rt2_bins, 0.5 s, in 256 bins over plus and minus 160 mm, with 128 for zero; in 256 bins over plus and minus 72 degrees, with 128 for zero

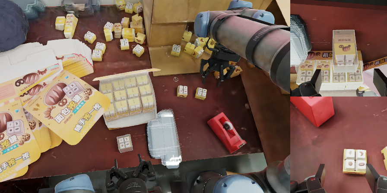R 423 -352 73, -55 18 -81, 31 95 0, 58. L 137 24 122, 71 9 -69, -12 99 1, 72. Camera 72 3 747, 42 -9 -90, -10 -99 5

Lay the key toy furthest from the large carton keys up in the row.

0 131 101 130 104 61 156 87 128 128 128 128 128 128 46
